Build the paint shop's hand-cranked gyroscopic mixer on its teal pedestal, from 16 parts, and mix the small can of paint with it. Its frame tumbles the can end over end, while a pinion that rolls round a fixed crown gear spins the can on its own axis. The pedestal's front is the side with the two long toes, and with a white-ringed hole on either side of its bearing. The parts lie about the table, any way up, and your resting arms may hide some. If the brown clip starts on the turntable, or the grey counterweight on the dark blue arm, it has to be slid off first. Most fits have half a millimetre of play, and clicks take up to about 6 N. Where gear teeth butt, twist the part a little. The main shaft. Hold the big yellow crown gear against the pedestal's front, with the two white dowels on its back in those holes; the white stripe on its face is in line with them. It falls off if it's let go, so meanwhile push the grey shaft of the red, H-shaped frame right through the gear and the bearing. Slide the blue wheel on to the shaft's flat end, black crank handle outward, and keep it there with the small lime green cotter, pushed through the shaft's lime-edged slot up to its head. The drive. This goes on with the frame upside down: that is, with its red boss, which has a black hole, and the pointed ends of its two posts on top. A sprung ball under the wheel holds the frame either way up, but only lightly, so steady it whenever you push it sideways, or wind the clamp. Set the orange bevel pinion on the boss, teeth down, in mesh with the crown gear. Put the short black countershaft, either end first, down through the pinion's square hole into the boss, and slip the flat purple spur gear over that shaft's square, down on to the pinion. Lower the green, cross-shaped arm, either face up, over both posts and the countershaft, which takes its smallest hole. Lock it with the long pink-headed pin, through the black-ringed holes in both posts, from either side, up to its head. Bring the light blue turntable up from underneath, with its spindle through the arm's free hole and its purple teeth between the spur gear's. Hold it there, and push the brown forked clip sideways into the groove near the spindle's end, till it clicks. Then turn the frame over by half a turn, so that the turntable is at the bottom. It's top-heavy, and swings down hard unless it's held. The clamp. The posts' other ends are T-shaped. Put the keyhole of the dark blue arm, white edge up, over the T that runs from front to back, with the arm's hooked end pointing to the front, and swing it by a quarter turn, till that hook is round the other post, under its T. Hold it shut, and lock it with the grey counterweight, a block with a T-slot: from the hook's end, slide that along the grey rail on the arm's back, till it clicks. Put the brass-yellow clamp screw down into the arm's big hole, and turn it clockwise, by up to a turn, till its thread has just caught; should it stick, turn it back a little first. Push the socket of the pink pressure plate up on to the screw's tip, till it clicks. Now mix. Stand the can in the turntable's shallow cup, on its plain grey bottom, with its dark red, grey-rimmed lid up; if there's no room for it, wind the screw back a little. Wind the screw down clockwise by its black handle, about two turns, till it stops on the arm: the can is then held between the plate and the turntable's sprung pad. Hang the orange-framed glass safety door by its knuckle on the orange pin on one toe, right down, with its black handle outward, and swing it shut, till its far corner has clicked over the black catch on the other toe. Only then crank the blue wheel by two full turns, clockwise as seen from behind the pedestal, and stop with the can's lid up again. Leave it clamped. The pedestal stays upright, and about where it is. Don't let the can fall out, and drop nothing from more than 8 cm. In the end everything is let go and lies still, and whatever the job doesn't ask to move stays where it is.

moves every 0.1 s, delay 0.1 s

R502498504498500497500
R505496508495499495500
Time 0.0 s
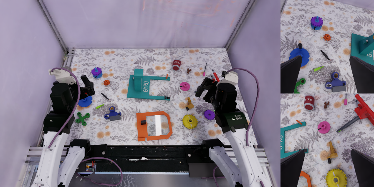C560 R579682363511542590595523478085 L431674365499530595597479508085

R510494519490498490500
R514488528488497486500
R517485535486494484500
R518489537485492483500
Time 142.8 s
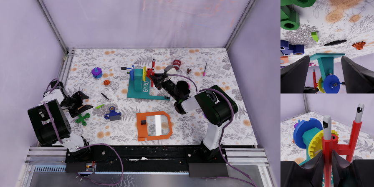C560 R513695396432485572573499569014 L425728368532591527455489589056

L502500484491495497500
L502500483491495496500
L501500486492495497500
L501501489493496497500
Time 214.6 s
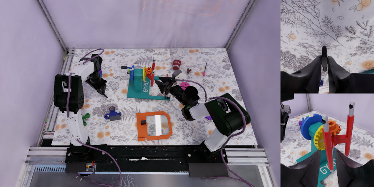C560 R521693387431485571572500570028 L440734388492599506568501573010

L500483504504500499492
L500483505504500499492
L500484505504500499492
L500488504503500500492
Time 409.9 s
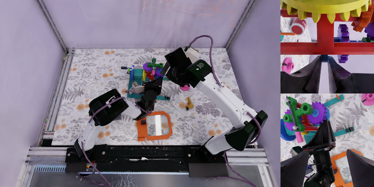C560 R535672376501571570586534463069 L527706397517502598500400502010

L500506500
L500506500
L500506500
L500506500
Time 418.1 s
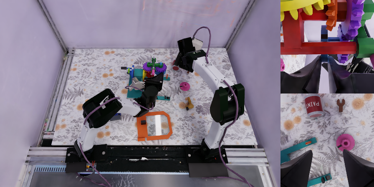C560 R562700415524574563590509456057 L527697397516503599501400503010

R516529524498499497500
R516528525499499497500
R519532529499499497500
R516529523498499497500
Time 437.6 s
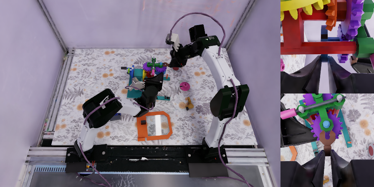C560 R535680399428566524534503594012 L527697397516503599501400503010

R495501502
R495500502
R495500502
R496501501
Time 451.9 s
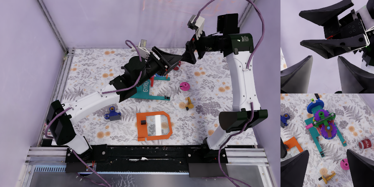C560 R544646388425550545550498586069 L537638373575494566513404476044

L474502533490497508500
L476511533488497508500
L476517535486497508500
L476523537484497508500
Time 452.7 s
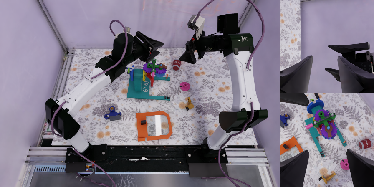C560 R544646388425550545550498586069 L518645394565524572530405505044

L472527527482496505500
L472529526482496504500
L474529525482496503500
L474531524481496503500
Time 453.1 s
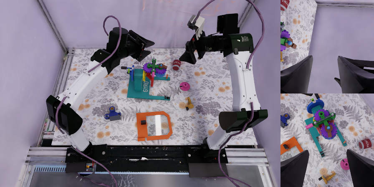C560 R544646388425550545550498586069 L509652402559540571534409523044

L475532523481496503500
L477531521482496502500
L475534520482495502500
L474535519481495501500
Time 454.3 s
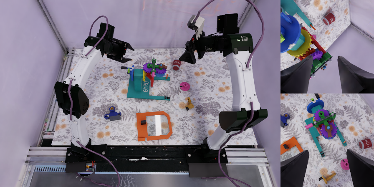C560 R544646388425550544550498586069 L484680415543576549530437571044

L470531504479493497500
L477525502482495497500
L475527499480494497500
L477525498481493496500
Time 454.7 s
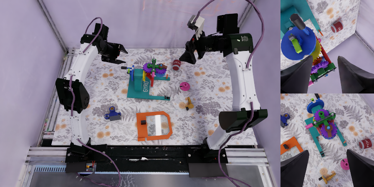C560 R544646388425550544550498586069 L477686416540582540525448582044

L479521497482494496500
L479520496483493496500
L481517497484494496500
L484515496486495496500
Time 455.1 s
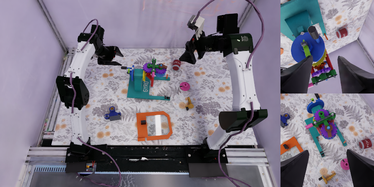C560 R544646388425550544550498586069 L470692415539588529518462591044

L487513497488495496500
L488512498489496496500
L490511499490496496500
L491511500491497496500
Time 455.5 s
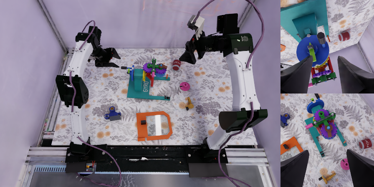C560 R544646388425550544550498586069 L467694414539589523515469594044

L490511499491496496500
L490510499491496496500
L492507500492497496500
L494506501494497497500
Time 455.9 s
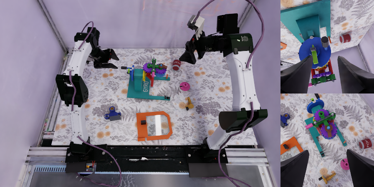C560 R544646388425550544550498586069 L465696413539590519512474596044

L497506501495498497500
L498505500496499497500
L498505501496499497500
L498505501496499497500
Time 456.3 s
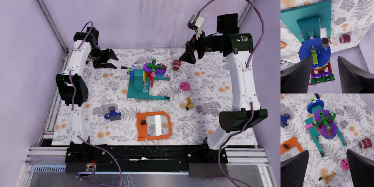C560 R544646388425550544550498586069 L465696413539590518511476596044

L498505501497499497500
L498503501498499498500
hold
hold
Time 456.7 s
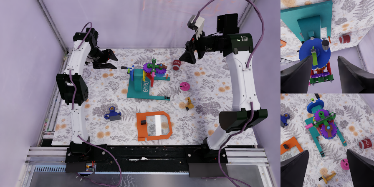C560 R544646388425550544550498586069 L464698414541590516510478597044

hold
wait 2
L506506501
L511511501
L516516502
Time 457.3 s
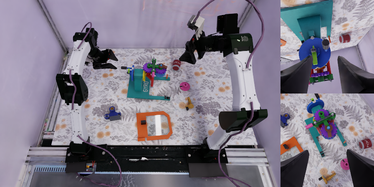C560 R544646388425550544550498586069 L464698414542589516509478597044

L518519502
L520515503
L517511503
L514509503
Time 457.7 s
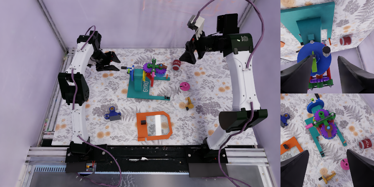C560 R544646388425550544550498586069 L468703414542589515509480597044

L511509502
L511509502
L512510501
L511510500
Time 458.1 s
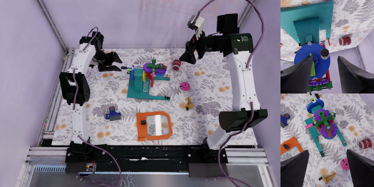C560 R544646388425550544550498586069 L470704415543589516508479597044

L510511500
L508509500
L506507500
L505507499
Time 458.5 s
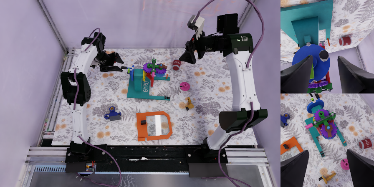C560 R544646388426550544550498586069 L472705415543589516508478597044

L504507498
L504506498500501503500
L504506498500501503500
L504505498
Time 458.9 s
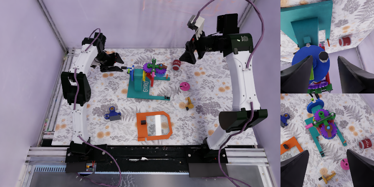C560 R544646388426550544550498586069 L472706415542589516508478597044

L502504499
L499502500500500501460
L498500501501500500460
L498499501501500500469
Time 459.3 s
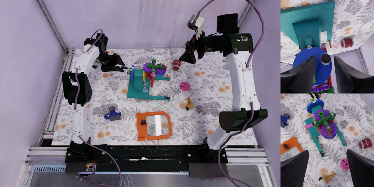C560 R544646388426550544550498586069 L473707415541590516509479597016

L499499500500500500485
L499498500500500500485
L499498500500500500485
L499498500
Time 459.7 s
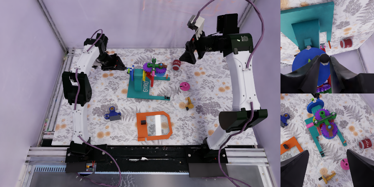C560 R544646388426550544550498586069 L473707415541590516509478597016

L499498500
L499498500
L499498500
L500498499
L500498499
L500498500
L500498500
L500498500
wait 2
L500498500
L500498499
L500494498
L500489498
L500484494
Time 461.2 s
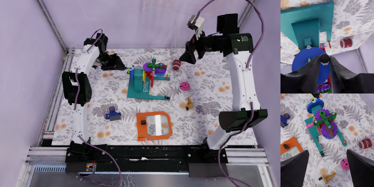C560 R544646388426550544550498586069 L473707415541590516509478597016

L499480491
L500478485
L499474480
L499473473
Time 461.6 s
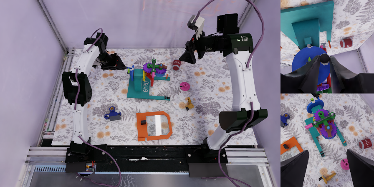C560 R544646388426550544550498586069 L473706415540590516509478597016

L497473467
L497481461
L497492460497501500490
L497506466497501501490
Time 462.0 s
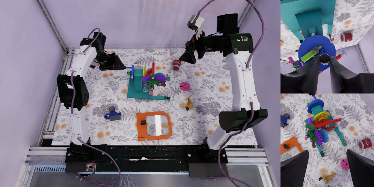C560 R544646388426550544550498586069 L472699405541590516510478597016

L498512479
L499505494504499500490
L499500499506499500490
L500498499506499500490
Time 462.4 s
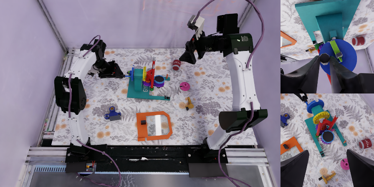C560 R544646388426550544550498586069 L472705399541591511510484598016

L500501497506499500490
L499501497505499500490
L499504497503499500490
L499506496
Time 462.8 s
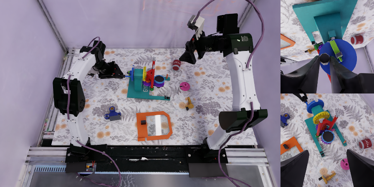C560 R544646388426550544550498586069 L472705399541590515510479597016

L499508496
L499508496
L499507496
L499504497
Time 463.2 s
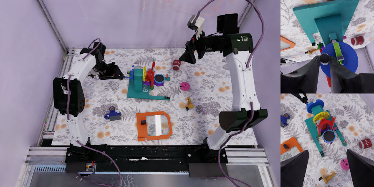C560 R544646388426550544550498586069 L472707399541590515510479597016

L499502497
L499502497
L499502497
L499502497
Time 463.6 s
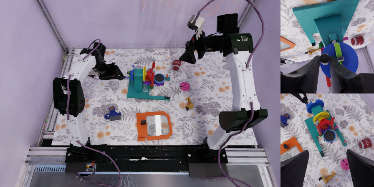C560 R544646388426550544550498586069 L472708399541590515510479597016

L499502497
L499502497
L500502497
L500502497
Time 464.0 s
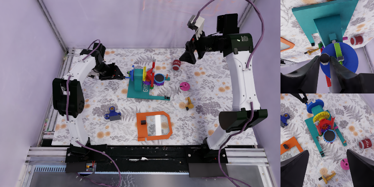C560 R544646388426550544550498586069 L472708399542589517509478597016

L500501497
L500501497
L500501498
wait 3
L500501499499500501530
L500501499499500501530
L500501499500500500527
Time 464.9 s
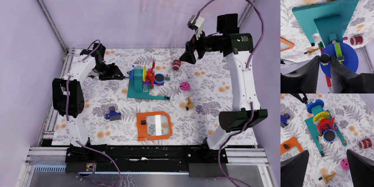C560 R544646388426550544550498586069 L471708398540591515509480598043

L502498502
L503497504
L503495506503500498500
L503494506503500498500
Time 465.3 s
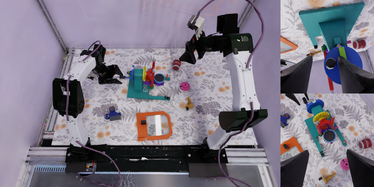C560 R544646388426550544550498586069 L471710397539591514509481598045

L499491506503500498500
L494488505503500498500
L486481503503500498500
L479473502503500498500
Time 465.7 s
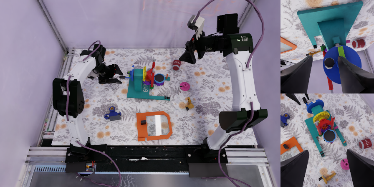C560 R544646388426550544550498586069 L471709397540591514509480598045

L474468501503500498500
L472466499
L481474496
L489483494
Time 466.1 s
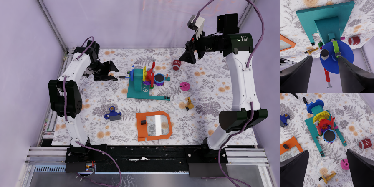C560 R544646388426550544550498586069 L464702399540590518508477597045

L495490495
L496492497
L497492499
L497492500
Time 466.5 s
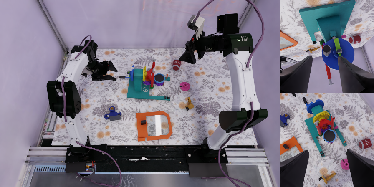C560 R544646388426550544550498586069 L464701397541590516509479597045

L496492500
L496494500
L497496500
L500498500
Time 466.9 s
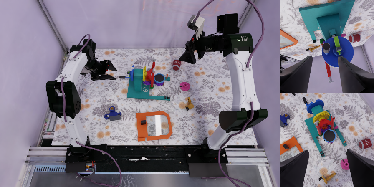C560 R544646388426550544550498586069 L462700397541590516509478597045

hold
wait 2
L505502494501503503500
L508503488502506506500
L513505477504511511500
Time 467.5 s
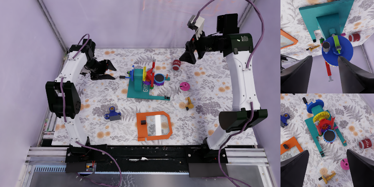C560 R544646388426550544550498586069 L463699397541589517510477597045

L517510468506516516500
L517515462506519519500
L513517463508520521500
L507518467509519522500
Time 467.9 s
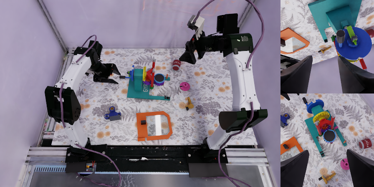C560 R544646388426550544550498586069 L469698386533593517529473592045

L503519469509519522500
L501518471510519522531
L498518472511520522531
L496519473511520523523
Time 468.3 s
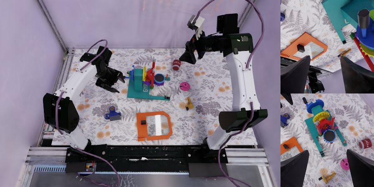C560 R544646388426550544550498586069 L473700374521596520552471581075

L494519474512520523500
L492524477512519523500
L490529478512519523500
L488534481513518522500
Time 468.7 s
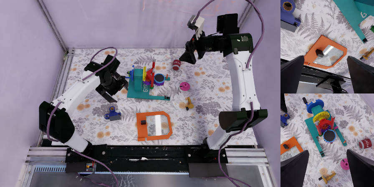C560 R544646388426550544550498586069 L473702365512596526570474567076

L488535483514519522500
L486535485515518522500
L486532487516519521500
L484530490517518521500
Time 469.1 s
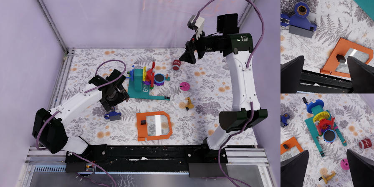C560 R544646388426550544550498586069 L470712354501594535587482546076

L484528493517516519500
L486522498515512516500
L487519501513510515500
L488516503512508513500
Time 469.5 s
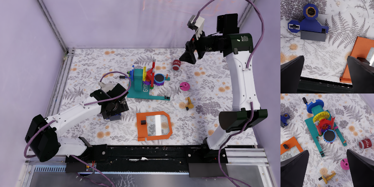C560 R544646388426550544550498586069 L467719349496589546595489529076

L488516502511507513500
L488515501510506511500
L489513502509505510500
L490512503508503509500
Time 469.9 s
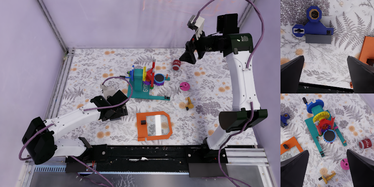C560 R544646388426550544550498586069 L465722347495585552598493521076

L490511503507503509500
L490512502507503509500
L490512501507503509500
L491510502506502508500
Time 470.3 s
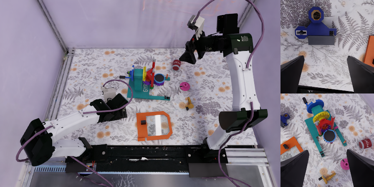C560 R544646388426550544550498586069 L463723346494583555598496517076

L493508504505501507500
L494507506504500506500
L494507505504499506500
L494507504504499506500
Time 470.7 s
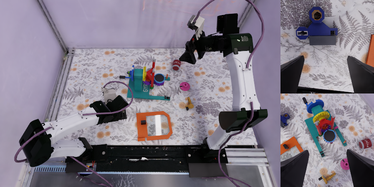C560 R544646388426550544550498586069 L463723346494582556599497515076

L493508504503499506500
L494507503503499505500
L495506503501499504500
L497504502501499503500
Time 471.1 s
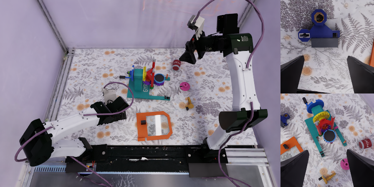C560 R544646388426550544550498586069 L462725347490581559599500516076

L499502501
hold
hold
hold
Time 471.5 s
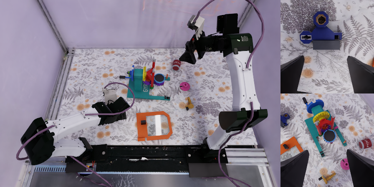C560 R544646388426550544550498586069 L462725347489580559599502516076

hold
L500508500
L499515502498500499500
L499523503
L501524505
